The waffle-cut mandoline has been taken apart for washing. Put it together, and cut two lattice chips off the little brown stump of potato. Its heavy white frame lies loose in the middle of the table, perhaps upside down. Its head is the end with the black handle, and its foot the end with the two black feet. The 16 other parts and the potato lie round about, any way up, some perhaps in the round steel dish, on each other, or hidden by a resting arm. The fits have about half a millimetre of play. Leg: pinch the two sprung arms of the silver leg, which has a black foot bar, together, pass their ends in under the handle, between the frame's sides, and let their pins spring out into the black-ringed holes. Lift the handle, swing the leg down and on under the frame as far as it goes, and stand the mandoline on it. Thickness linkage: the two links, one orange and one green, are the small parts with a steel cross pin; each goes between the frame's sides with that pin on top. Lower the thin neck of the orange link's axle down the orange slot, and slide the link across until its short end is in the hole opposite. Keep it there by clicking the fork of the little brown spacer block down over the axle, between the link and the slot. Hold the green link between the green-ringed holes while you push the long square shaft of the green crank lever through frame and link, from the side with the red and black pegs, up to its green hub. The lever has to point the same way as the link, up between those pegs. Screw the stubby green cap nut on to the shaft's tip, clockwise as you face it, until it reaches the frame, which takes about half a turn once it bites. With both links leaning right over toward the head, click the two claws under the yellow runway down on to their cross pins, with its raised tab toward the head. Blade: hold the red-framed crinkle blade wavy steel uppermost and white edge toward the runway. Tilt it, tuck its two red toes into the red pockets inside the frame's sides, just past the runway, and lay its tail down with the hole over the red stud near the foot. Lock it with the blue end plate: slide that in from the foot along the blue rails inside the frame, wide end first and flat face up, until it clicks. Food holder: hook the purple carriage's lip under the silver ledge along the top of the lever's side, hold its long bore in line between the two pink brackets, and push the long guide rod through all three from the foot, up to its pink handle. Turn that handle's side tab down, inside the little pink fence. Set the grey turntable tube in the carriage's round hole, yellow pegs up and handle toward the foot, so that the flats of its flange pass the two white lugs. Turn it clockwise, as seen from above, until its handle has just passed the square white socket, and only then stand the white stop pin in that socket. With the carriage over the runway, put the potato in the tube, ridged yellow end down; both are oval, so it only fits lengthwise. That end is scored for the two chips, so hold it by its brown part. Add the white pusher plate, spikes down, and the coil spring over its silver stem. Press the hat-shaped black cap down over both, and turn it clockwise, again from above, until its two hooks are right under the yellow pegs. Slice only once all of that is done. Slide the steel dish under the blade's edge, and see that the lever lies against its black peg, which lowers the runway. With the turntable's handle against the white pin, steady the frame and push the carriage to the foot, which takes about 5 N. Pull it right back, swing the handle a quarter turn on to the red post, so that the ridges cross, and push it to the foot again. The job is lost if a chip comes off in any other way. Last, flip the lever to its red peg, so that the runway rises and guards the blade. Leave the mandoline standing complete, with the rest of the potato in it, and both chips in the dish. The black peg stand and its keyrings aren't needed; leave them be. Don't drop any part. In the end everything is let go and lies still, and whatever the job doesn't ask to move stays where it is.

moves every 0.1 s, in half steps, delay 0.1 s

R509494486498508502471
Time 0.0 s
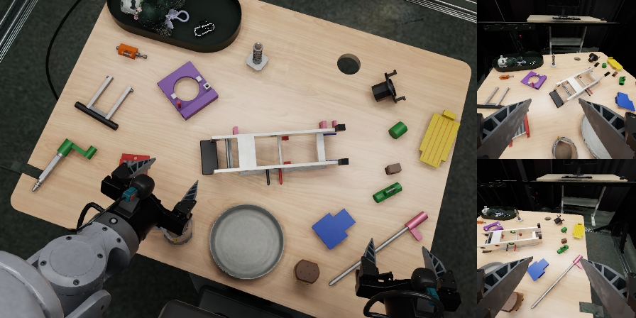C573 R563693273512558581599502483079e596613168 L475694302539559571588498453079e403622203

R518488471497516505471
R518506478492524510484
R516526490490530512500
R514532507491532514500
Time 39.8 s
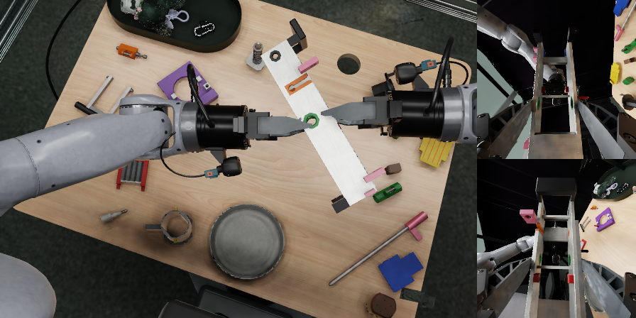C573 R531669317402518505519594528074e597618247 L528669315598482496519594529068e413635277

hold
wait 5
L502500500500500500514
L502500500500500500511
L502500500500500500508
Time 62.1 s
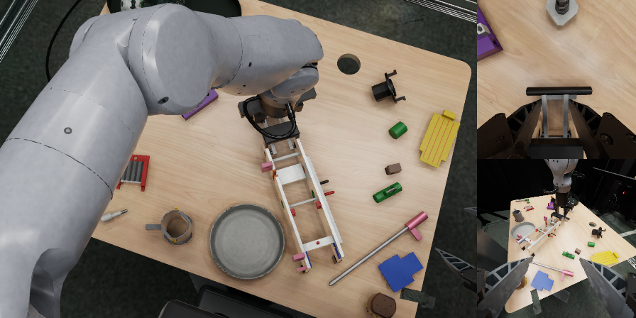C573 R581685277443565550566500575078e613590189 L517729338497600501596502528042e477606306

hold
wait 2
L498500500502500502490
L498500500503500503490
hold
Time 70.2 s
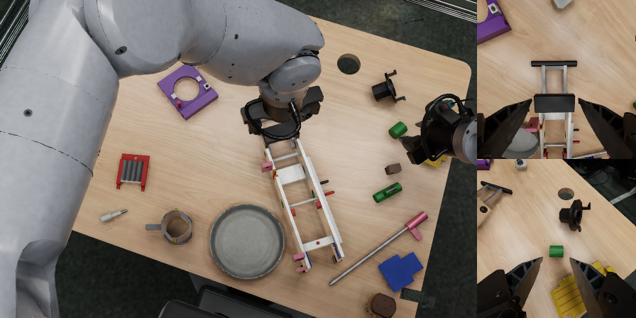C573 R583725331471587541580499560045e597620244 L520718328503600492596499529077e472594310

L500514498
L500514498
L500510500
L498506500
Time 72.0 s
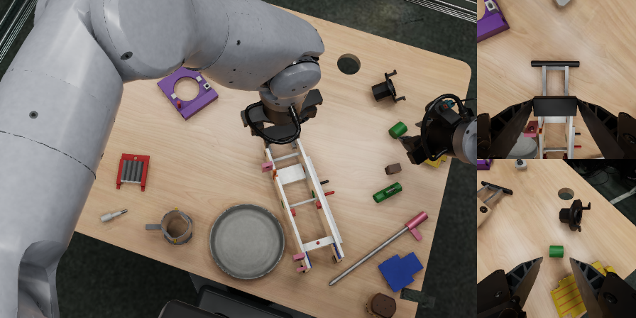C573 R583725331471587541580499560045e597620244 L520719328503600493596500530068e472594310

L506456490517502504490
L507448486517502504490
L509446484520502506490
L511448483520502506490
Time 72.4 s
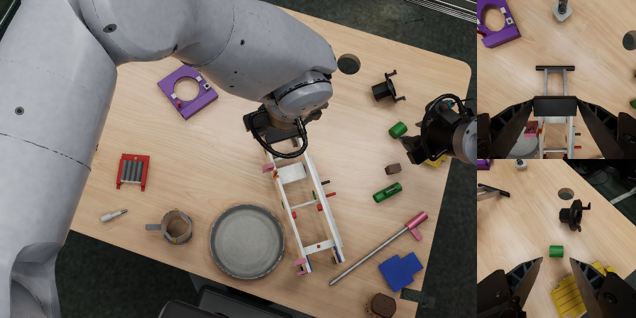C573 R583725331471587541580499560045e597620244 L520712326498600506595500530068e473586310

L513452483517502504490
L511458483515502503490
L513460483515502503490
L511466483513502503490
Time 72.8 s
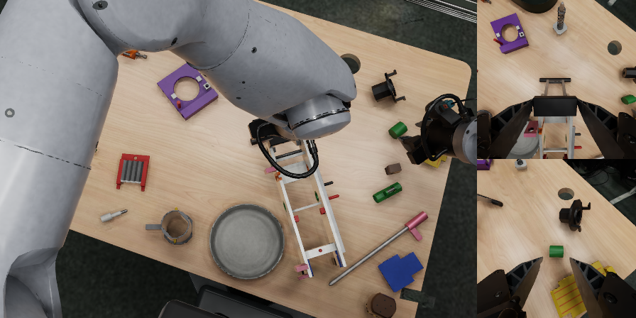C573 R583725331471587541580499560045e597620244 L521704323495598519596500529068e476578308

L511470485511502502490
L508480490
L507490494
L506494499
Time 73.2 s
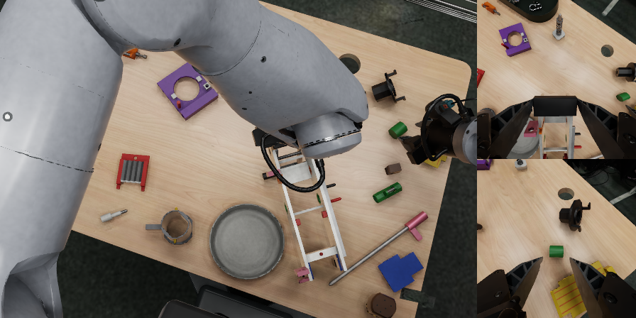C573 R583725331471587541580499560045e597620244 L522700320493597524596499529068e478574307

L504494501
L504494501
L506494501
L506494501
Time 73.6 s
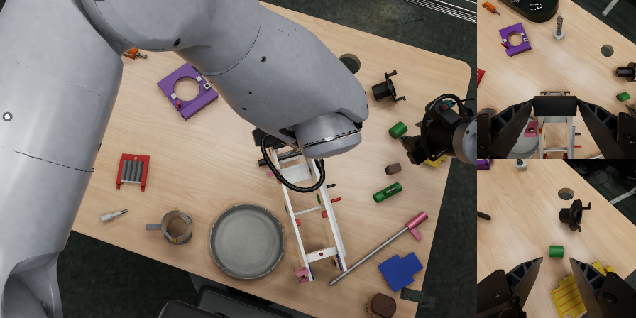C573 R583725331471587541580499560045e597620244 L522700320493597524596499529068e478574307

L504494501
L504494501
L506494501
L506494501
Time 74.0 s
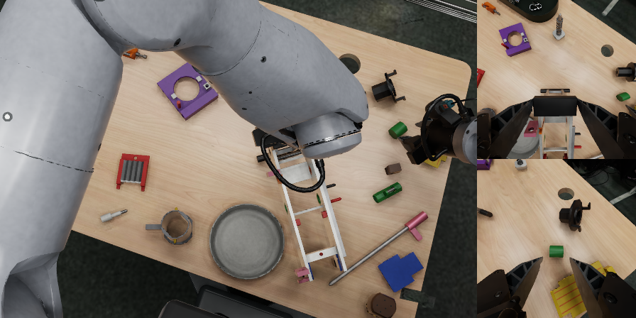C573 R583725331471587541580499560045e597620244 L522700320493597524596499529068e478574307

L504494501
L504494501
L506494501
L506494501
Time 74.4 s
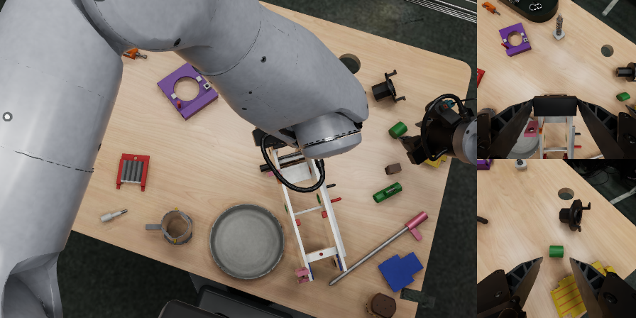C573 R583725331471587541580499560045e597620244 L522700320493597524596499529068e478574307

L504494501
L504494501
L506494501
L506494501
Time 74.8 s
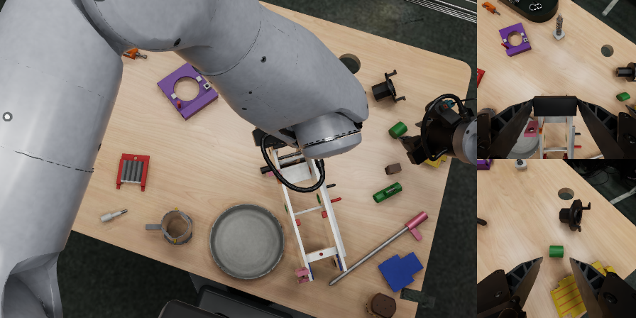C573 R583725331471587541580499560045e597620244 L522700320493597524596499529068e478574307

L504494501
L504494501
L504494501
L506494501
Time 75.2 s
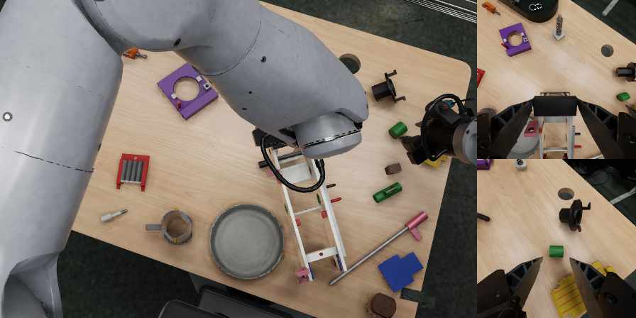C573 R583725331471587541580499560045e597620244 L522700320493597524596499529068e478574307

L506494501
L504496501
L504496501
L504496501
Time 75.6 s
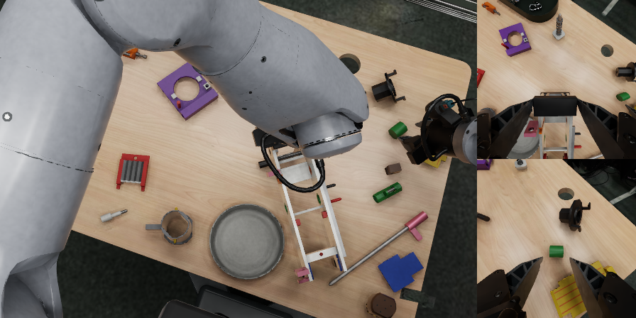C573 R583725331471587541580499560045e597620244 L522700320493597524596499529068e478574307

L504496501
L504496501
L503506505496500499490
L500518510491498496490
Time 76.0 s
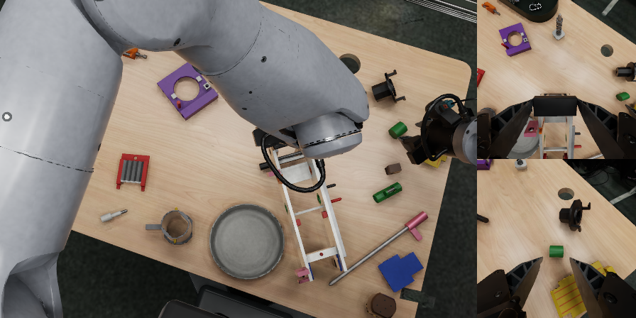C573 R583725331471587541580499560045e597620244 L523700320494597523596499528068e477575307

L494516518493498497490
L491508523
L489508525
L488508527
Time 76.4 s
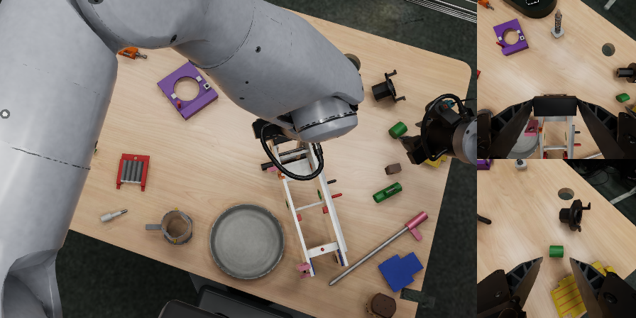C573 R583725331471587541580499560045e597620244 L522701324495598520596499529068e476576308

L486510530498498500490
L488512527496498499490
L490510519
L489510517
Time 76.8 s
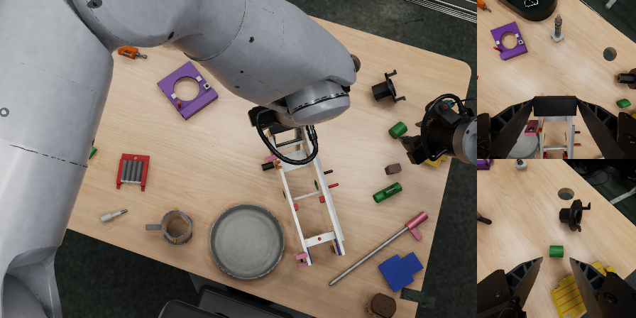C573 R583725331471587541580499560045e597620244 L521703328496598517596499529068e474577309

L489510517498500500490
L490508519
L490506519
L489506517
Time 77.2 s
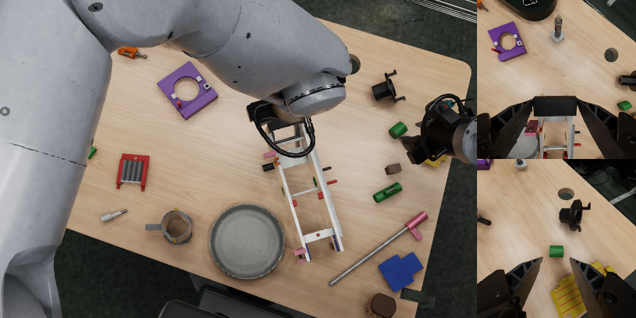C573 R583725331471587541580499560045e597620244 L521703330496599516596499529068e474578309

L487506517
L485506518
L487506517
L489506513
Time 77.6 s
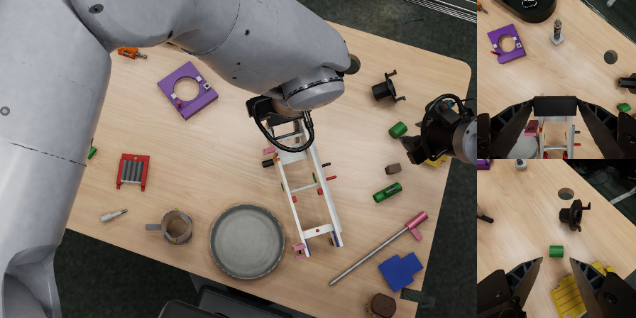C573 R583725331471587541580499560045e597620244 L520703332496599516596499529068e474579309

L490506508
L489506507
L489506507
L489506507
L489506507
L489506507
L489506507
L489504505
L489506505
L491506504
L491506504
L491506504
L491506504
L495504503
L498502502500500500490
L500500500
L500500500500500500514
L500500500500500500511
